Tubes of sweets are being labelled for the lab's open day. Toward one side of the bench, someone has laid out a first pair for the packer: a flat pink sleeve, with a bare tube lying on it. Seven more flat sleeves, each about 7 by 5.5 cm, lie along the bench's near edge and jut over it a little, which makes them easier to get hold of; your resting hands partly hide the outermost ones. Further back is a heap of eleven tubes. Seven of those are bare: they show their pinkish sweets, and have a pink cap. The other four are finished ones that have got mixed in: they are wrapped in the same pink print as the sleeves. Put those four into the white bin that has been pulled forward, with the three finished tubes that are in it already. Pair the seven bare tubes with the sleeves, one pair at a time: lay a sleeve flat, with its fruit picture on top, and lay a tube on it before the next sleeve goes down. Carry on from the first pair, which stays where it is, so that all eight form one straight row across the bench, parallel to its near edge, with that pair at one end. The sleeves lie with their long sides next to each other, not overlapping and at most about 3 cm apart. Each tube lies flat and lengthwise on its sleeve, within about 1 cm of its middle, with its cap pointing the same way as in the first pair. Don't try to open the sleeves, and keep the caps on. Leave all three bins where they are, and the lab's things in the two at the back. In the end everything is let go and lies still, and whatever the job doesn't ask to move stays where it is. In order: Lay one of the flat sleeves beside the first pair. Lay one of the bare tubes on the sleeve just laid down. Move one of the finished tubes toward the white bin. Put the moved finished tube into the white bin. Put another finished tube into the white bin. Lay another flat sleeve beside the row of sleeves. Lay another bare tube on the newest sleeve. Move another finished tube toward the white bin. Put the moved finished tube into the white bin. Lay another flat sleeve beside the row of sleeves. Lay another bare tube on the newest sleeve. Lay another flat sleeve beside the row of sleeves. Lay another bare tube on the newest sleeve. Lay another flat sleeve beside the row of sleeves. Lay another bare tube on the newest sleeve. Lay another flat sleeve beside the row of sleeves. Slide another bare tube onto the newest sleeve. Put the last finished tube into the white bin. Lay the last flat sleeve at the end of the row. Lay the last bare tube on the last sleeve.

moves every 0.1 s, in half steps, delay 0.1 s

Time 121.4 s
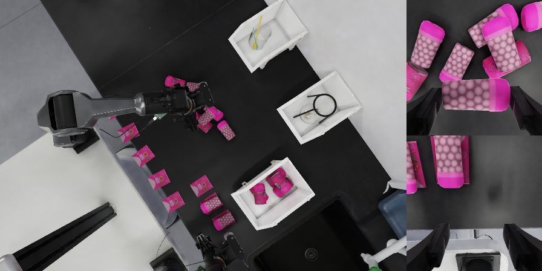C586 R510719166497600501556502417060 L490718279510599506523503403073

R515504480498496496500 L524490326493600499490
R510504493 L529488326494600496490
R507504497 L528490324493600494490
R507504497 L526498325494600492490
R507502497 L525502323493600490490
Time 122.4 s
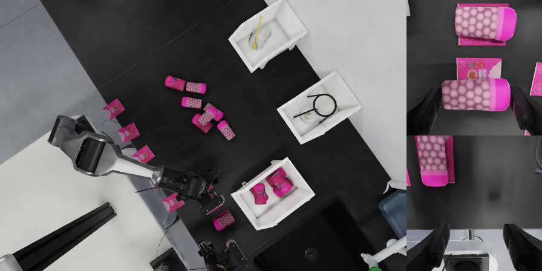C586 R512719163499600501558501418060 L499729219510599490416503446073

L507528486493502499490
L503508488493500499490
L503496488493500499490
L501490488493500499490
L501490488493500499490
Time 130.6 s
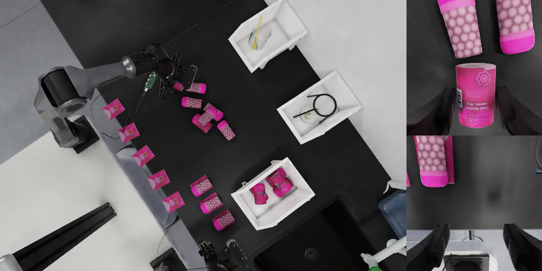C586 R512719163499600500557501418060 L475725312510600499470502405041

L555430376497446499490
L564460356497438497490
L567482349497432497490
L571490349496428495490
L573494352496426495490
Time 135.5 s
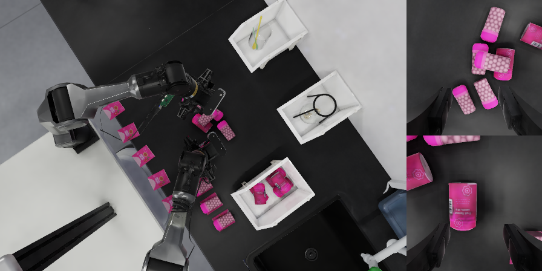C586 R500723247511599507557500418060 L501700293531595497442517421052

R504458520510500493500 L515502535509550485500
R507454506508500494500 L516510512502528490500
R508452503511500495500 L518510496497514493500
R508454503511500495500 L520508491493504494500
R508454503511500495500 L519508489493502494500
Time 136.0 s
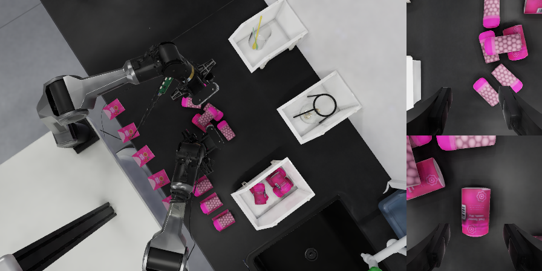C586 R499723251512599506557498418060 L500699300535594494424525440052

R507458501509500496500 L519508489493500494500
R504468500507500497500 L519506489493500494500
R503482501 L514504492494500496500
R502494499 L509502496
L505498498
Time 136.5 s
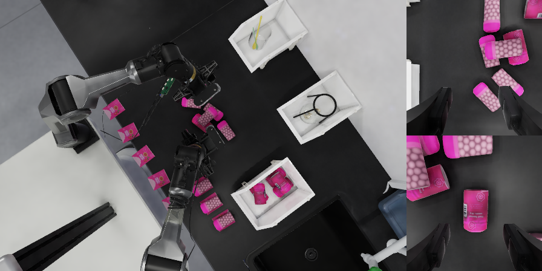C586 R499718251514598510557500418060 L502701299536593492424524440052

L504496498
L502496499
hold
hold
hold
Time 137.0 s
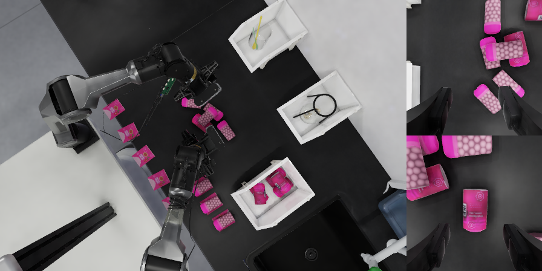C586 R499718251514599510557500418060 L503701299537593491424524440052

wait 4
R502518504498502501500
R503536507
R504558509498504501500
R506578508496504502500
R505576507
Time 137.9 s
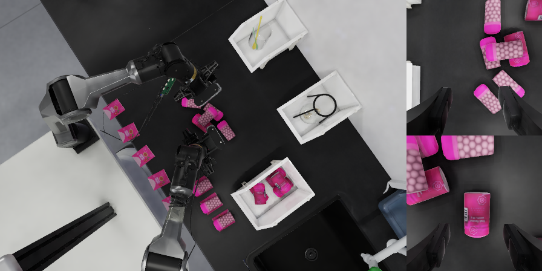C586 R500722252514598511556501417060 L503701299537593491424524440052

R505564507
R504548505
R503536503
R503526501
R502518499
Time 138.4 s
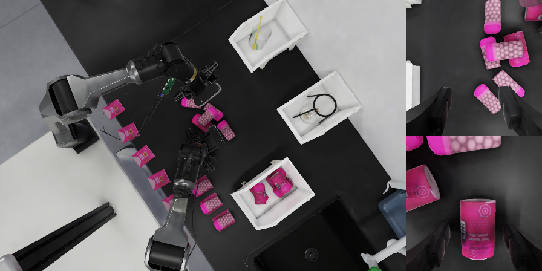C586 R501732253514598510555501417060 L503701299537593491424524440052

R499514498
R499512498
R499512498
R499510498
R499506498
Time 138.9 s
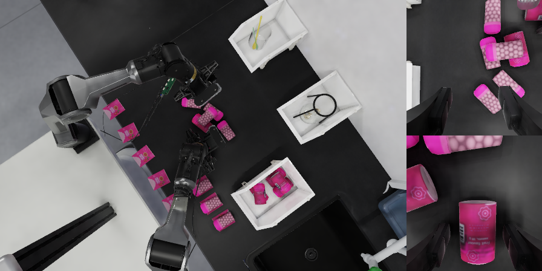C586 R501733253514599510555500417060 L503701299537593491424524440052

hold
hold
R500502500498500501493
R500502500498500501493
R499500498497500499486
R499500498497500499486
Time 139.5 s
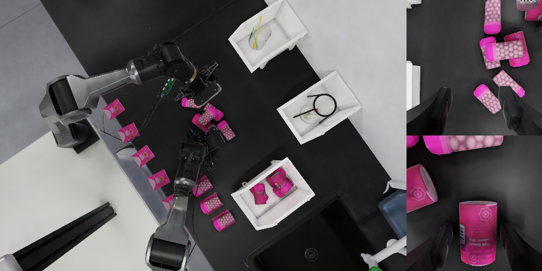C586 R501733253514599510555501417051 L503701299537593491424524440052

R498490496498500501486
R498476496500500500486
R499448498502500499486
R501420497504498498493
R526382489507486495493
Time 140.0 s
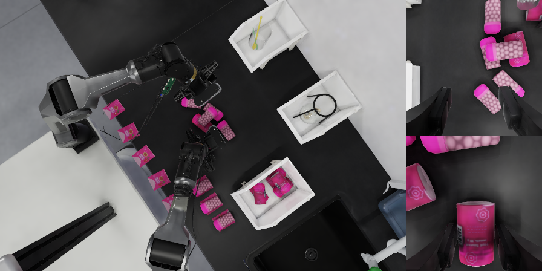C586 R501731252514599507555499416041 L503701299537593491424524440052

R551356476509474492493
R588364457510456487490
R612382442509444485490
R627406436507434482490
R631424430504430479490
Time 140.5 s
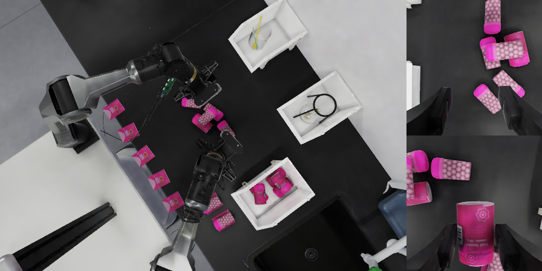C586 R520707243517597516576497435041 L503701299537593491424524440052

R631432430500428476490
R631432434502428475490
R632434438503430472490
R632436438503430472490
R631462441501430473490
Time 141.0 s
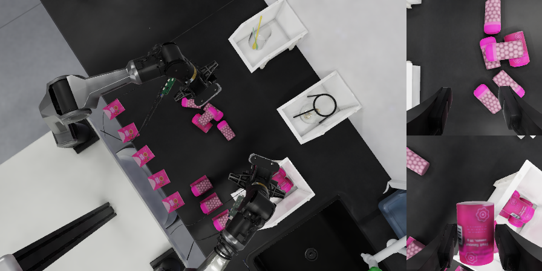C586 R546699229520595522596486474041 L503701299537593491424524440052

R630494443499430477490
R594526465498446486490
R559540485501464493490
R527522506505482496490
R511498519509492496490
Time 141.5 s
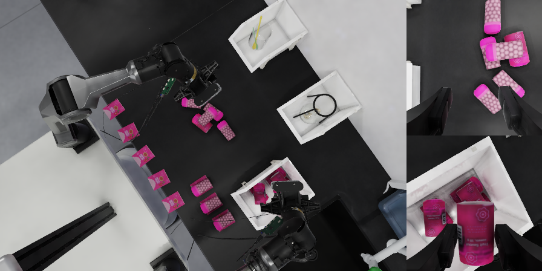C586 R568703216519595525597478513041 L503701299537593491424524440052

R503486521512496497490
R500482520512500497490
R502482519512500497490
R501484517512500497490
R500484515510500498490
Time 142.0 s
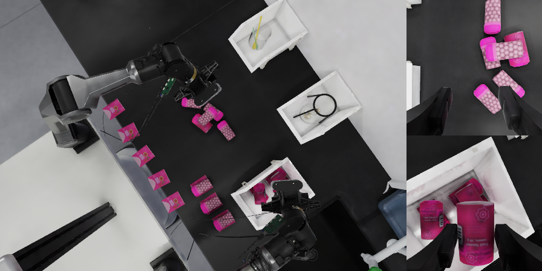C586 R568704217518595527596477514041 L503701299537593491424524440052

R500488509505500498490
R500490504
R501490502
R501492502
R500494500
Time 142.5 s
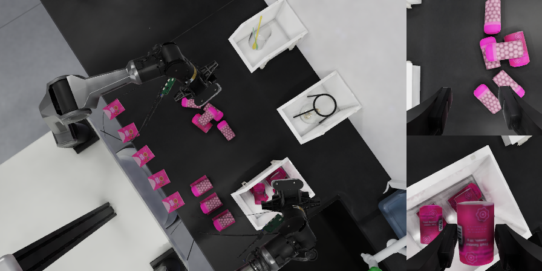C586 R568703218519594529596476513041 L503701299537593491424524440052

R500496500
hold
hold
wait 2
R505522502
R509542505
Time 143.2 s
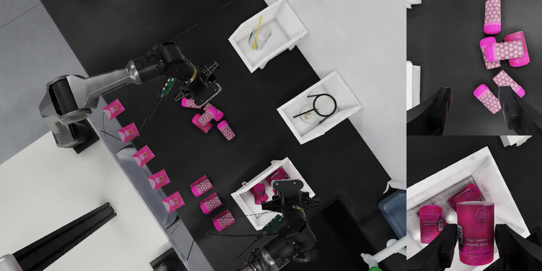C586 R568702218520594530596476513041 L503701299537593491424524440052

R512568508
R515590509
R513592510
R510584509
R507564506
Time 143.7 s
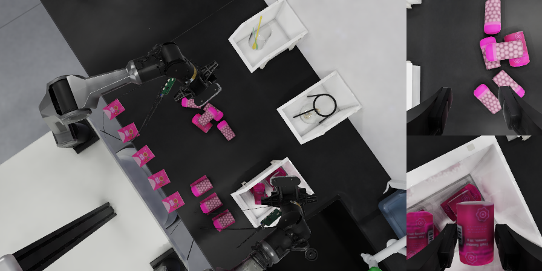C586 R570714220521593530596475513041 L503701299537593491424524440052

R504548505
R501534502
R498524501
R496518500
R496516500
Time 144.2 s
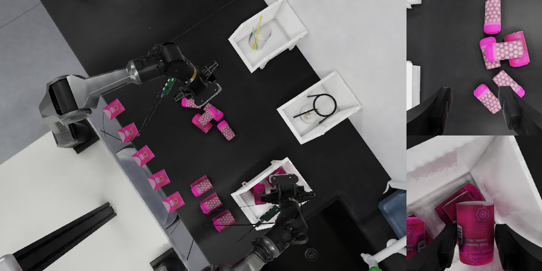C586 R572719221521593530596474512041 L503701299537593491424524440052

R496516500
R496514500
R496510500
R498504501
hold
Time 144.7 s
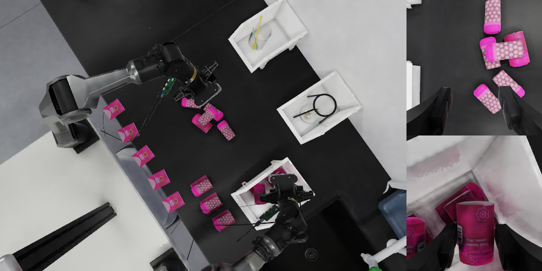C586 R571721221520593530596475513041 L503701299537593491424524440052

hold
R499502498500500500514 L510512487496500502500
R500500500500500500510 L518522472492502501500
R497490497500500500505 L541552439485504505500
R496478495 L561582410477506508500
R492450492 L574600389472506510500
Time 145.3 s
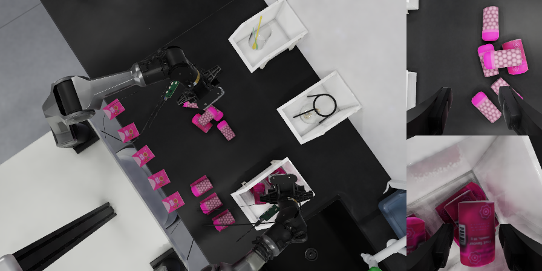C586 R571721220520593530596476513050 L506704294536592487423521439052

R488424488 L577604381467506510500
R465394485501506502500 L564582402473504508500
R445376478500512504500 L548560425478504505500
R402410471499528513500 L526528456488502503500
R366448469497540519500 L509508476494502501500
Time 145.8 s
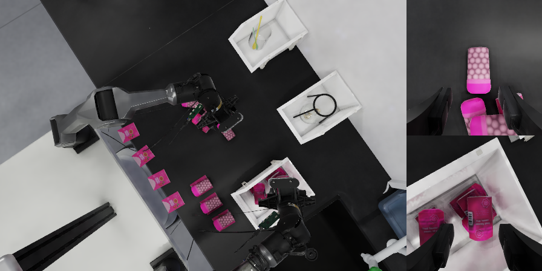C586 R563704218518594529597479508050 L520724275529591470421505439052

R343490466495550524500 L501498487
R339512466492552526500 L498496490
R344526463491554524500 L498496490
R350532465491554524500 L498496490
R351538465490556522500 L499496492
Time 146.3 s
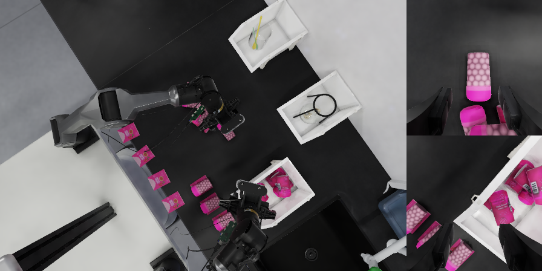C586 R528703212511597520596495473050 L520724274530590469421505439052

R354542466489556520500 L497496493
R354544466488556516500 L498498495
R354546466486554517500 L498498496
R356550465483554516500
R358554464482554514500
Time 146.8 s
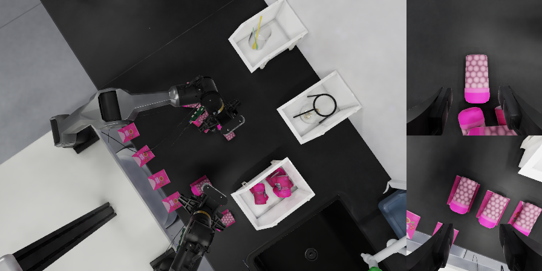C586 R495709206504599512580504440050 L520724273529590468420504440052

R363564462479554511500
R368574462478552510500
R401570469481542506500
R432564475484532503500
R470548481485518500500
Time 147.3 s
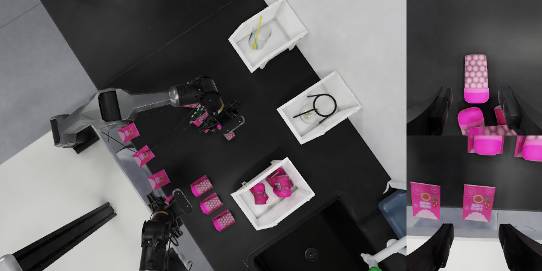C586 R469719202499600506557506418050 L520724273529590468420504440052

R491536484484508498500
R504526483483502496500
R506524484485500496500
R508524483485500496500
R508524483485500496500
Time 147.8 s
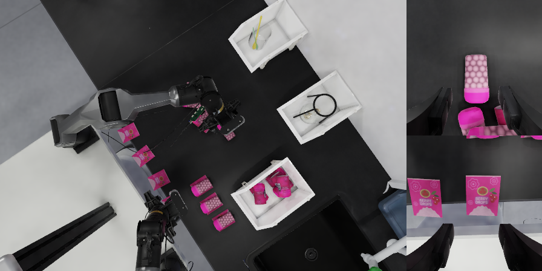C586 R467721201498600505554505416050 L520724273529590468420504440052

R507518486488498497500
R506512489492498497500
R506506493495498498500
R504502494
hold
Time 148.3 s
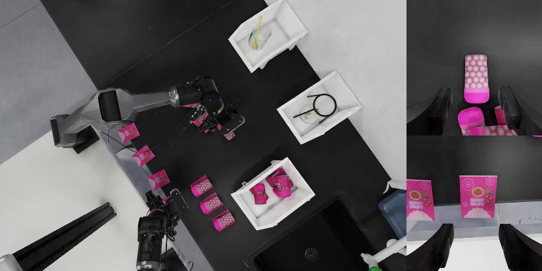C586 R468723200499600501554501416050 L520724273529590468420504440052

hold
hold
hold
hold
hold
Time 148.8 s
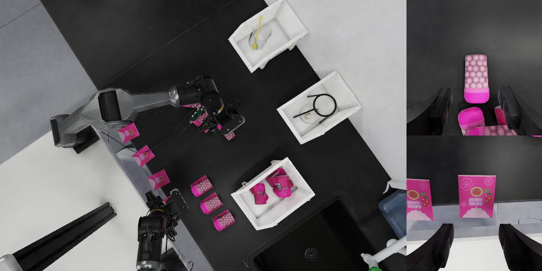C586 R468723200500600500554500416050 L520724273529590468420504440052

R500518500500500500521
R499538503500500500521
R500556504500500500511
R500562509
R500550509
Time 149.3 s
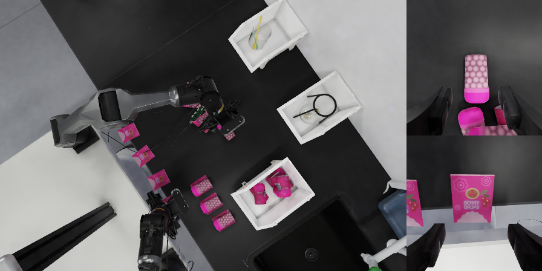C586 R468731199500600497554498416071 L520724273529590468420504440052

R500538509
R497520508
R498510505
R498504505
R498502505
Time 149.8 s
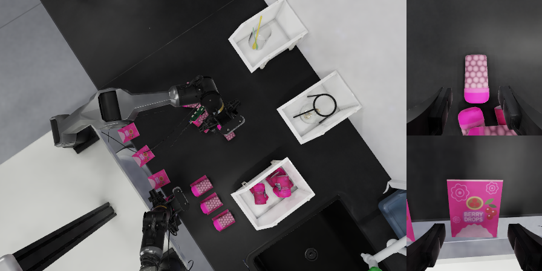C586 R468736199500600498555499416071 L520724273529590468420504440052

R498502505
R498500505
R499500503
R499500503502500499495 L504516494500500504500
R498500501502500499495 L507532486
R500500500500500500492 L510550483501500506500
R500500500500500500492 L512566482500500509500
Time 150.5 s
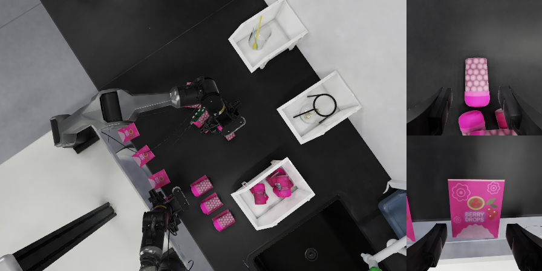C586 R468736200500600499555499416064 L520726271528590467419503441052

R500500500500500500492 L512558488
R500498500500500500492 L511546495
R500498500500500500492 L507528501
R500500500500500500492 L506516504
R501488502502500499492 L504510505
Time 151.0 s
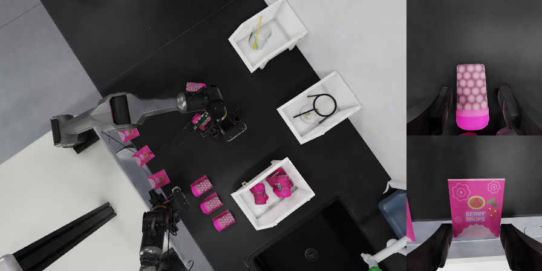C586 R468736200500600499555499416052 L522733269525591467419501441052

R501478502502500499495 L504510505
R502454505503500501495 L504510505
R505432511501500502506 L502510505
R523424542499498503500 L502508504
R542424571498496505500 L501506502
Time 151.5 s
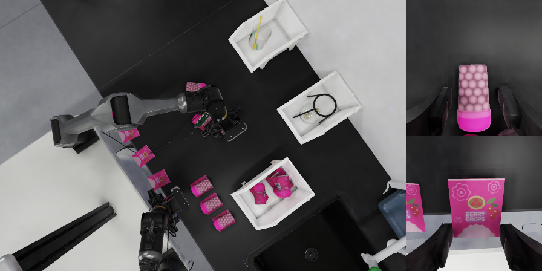C586 R469729201500600499555500417052 L522734269526591467419501441052

R559442601495496509500 L499504503
R566462615492494512500
R562494608492494512500
R556516598494494511500
R533538560495496509500
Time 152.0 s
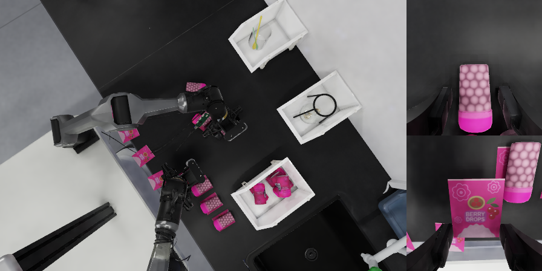C586 R482724226494600495558500418052 L522734269526591467420501440052

R515546529498498505500
R504534509
R501520508
R500504504
R499492503
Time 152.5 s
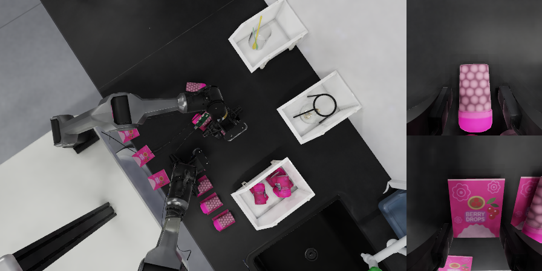C586 R484734229492599492559498419052 L522734269526591467420501440052

R501486502
R501486502
R501486502
R501486502
R498488501
R500488500
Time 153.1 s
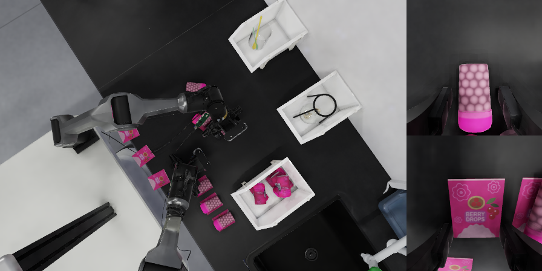C586 R484734229492599492559499419052 L522734269526591467420501440052

R500490500
R501492502
R500496500
hold
hold
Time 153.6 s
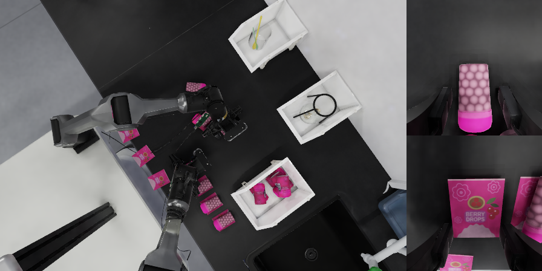C586 R484732229492599494558500419052 L522734269526591467420501440052

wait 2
R500500500498500501514 L500500500500500500493
R500500500498500501507 L500500500500500500493
R500488500 L500500500500500500486
R500476500 L500500500500500500486
R498454481505500498500 L500488500500500500486
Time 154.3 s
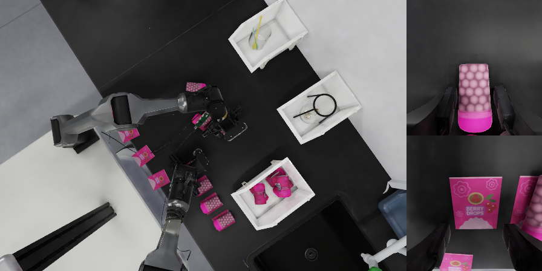C586 R484731229491599493559500419059 L522734269526591467420501440037

R497438462511500495500 L500476500500500500486
R494428417522502490500 L484462483502482504493
R493430383529502487500 L470446467503462507493
R494430365537504484500 L455452443505440511493
R498432366538504483500 L453464431506426508490
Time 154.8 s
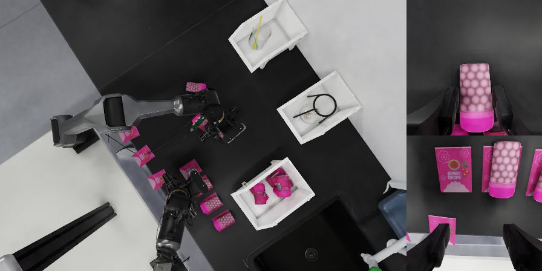C586 R481715210496599509559510420059 L517729265525593474431498427036

R500432369540504482500 L452482429505420507490
R499434372538504483500 L453492438504420505490
R499450398529502485500 L459494446504424500490
R502466425519502489500 L461494451505428496490
R507484466508502492500 L465494454506432493490
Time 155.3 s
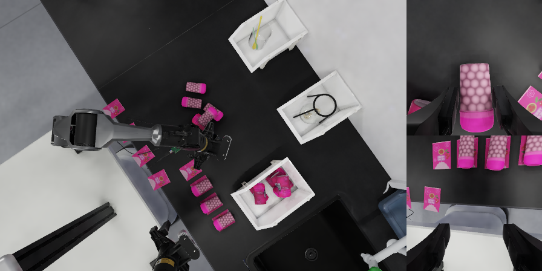C586 R479701184506593536559526423059 L506727252527596491475498403036

R508496494 L467496455505436491490
R509504511 L468496457506438489490
R510504518 L466498458506438489490
R511504519 L466502458507438486490
R509504520 L466506458506438484490
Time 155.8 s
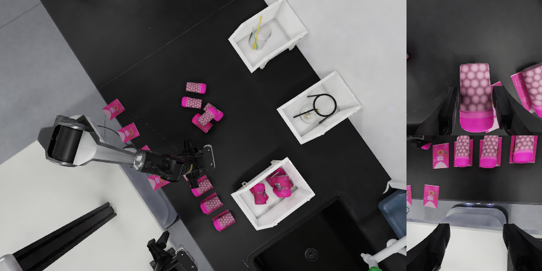C586 R479699180508592539559527424059 L496727239531595509527500404036

R509504520 L467518464509444485490
R507502516 L468528472509450485490
R505498511 L483532490511470491490
R502498505 L496534506511486495490
L505528515513500499490
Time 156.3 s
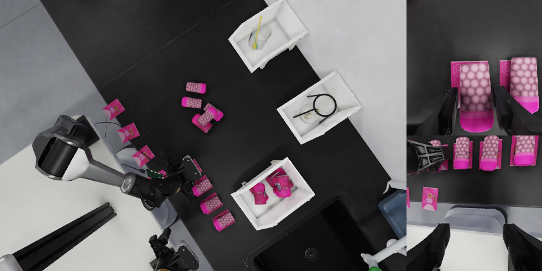C586 R480700182508592538559526423059 L489729231534592519556496418036

L505520517513504499490
L507514516513506499490
L507510516513506499490
L509510516513506501490
L507510516513506501490
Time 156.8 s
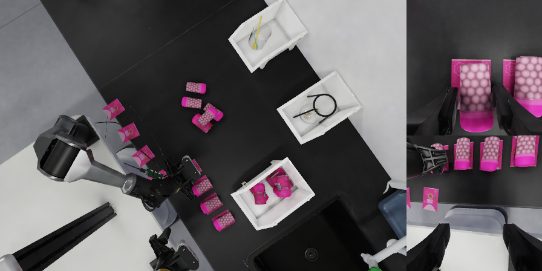C586 R480700182508592538559526423059 L489731231534592520558497418036

L506508515511506500490
L506502508506504499490
L504500505
hold
hold
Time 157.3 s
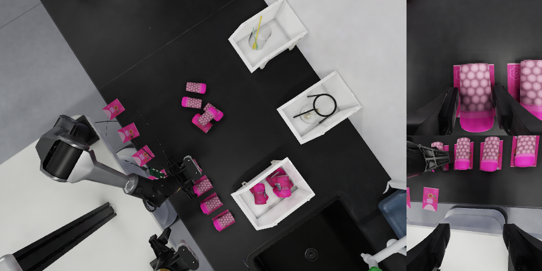C586 R480700182508592538559526424059 L490733233534591523555500417036

hold
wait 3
R500498500500500500512 L501498497500500500520
R500498500500500500512 L499498498500500500520
R500500500500500500507 L500488500500500500513
L498478501
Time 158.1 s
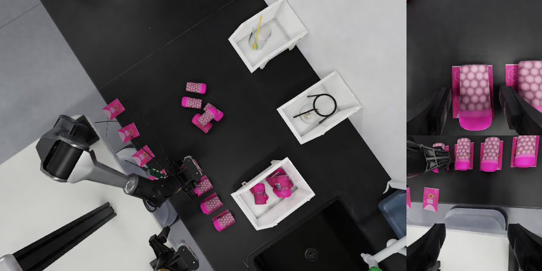C586 R480700182509592538559526424071 L491732233535591523555500416055

R491508510498500501500 L496450502
R483514521495500502500 L495426502
R458536558484502507500 L496408530494490501500
R438554588475506509500 L495402559490482502500
R423566612471508508500 L497434608485468505500
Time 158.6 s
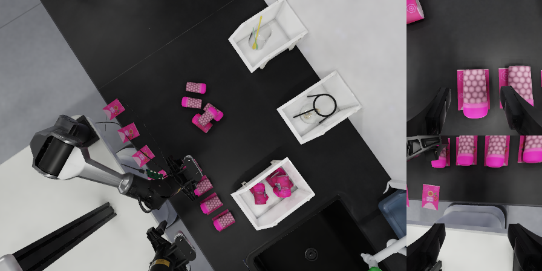C586 R476704187506595531559522422071 L491721235535591523556499417055

R418570621469508509500 L500466640478458505500
R416570622467508510500 L500488655476452506500
R414570618466508508500 L499500658475452509500
R427550588473508508500 L498502656477452508500
R443532560479506507500 L499498653477452508500
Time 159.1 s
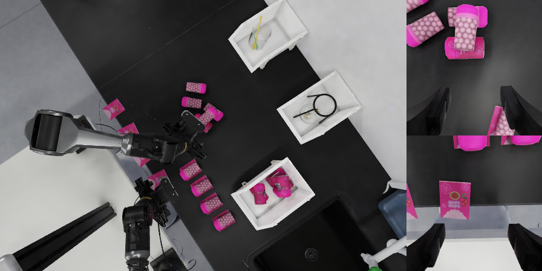C586 R458722217502600505555503416071 L492713270523595520581492442055

R468506521486504504500 L503504652477452508500
R485490496493504503500 L504510649478452510500
R493480479 L504526644480452509500
R496476476 L504538640480452509500
R497476477 L504552594484466509500
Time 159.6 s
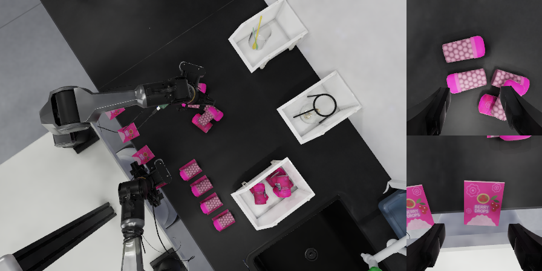C586 R455726223500600501554501416071 L493715301512598516596493472055

R497476477 L502558549488478507500
R496478482 L501538508491490504500
R496482486 L506514489493494499500
R499492492 L508496488494496496500
R499498494 L509492490495496493500
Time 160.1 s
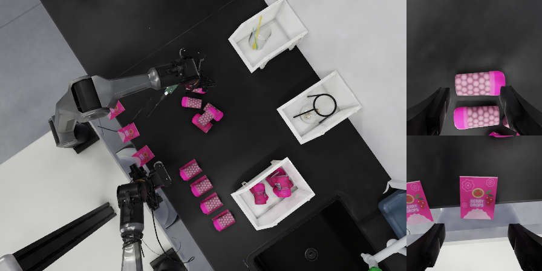C586 R454723221500600500552500415071 L492724312504599513599498483055

L506494489496496495500
L506496489494496496500
L505496491496496495500
L504496494
L501496497
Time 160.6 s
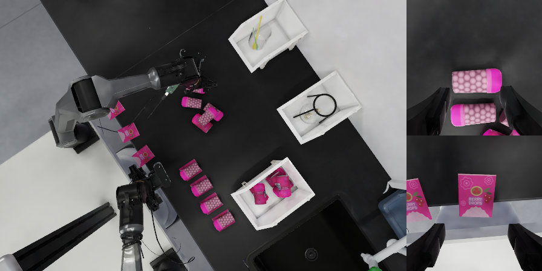C586 R454723220500600499553500415071 L493724311506599511599496485055

L499496498
hold
hold
hold
hold
